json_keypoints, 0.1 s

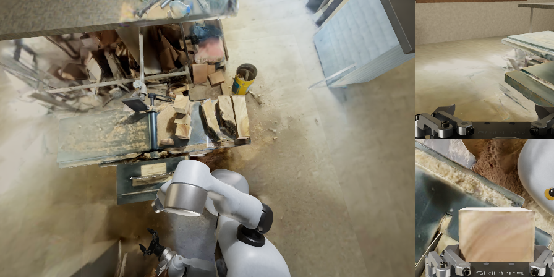R 385 -156 82, 0 1 -100, -75 66 0, 84. L 538 209 99, 94 -17 -29, -18 -98 0, 102. Camera 233 -394 968, 3 -15 -99, -97 -22 0
{"right": {"points": [385.2, -156.3, 202.2, 424.5, -190.1, 82.1, 346.5, -121.0, 82.4]}, "left": {"points": [424.6, 229.9, 133.6, 526.8, 149.6, 98.6, 548.4, 269.4, 98.6]}}

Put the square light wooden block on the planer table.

{"right": {"points": [373.4, -184.2, 202.4, 396.0, -205.8, 82.3, 351.3, -161.2, 82.5]}}
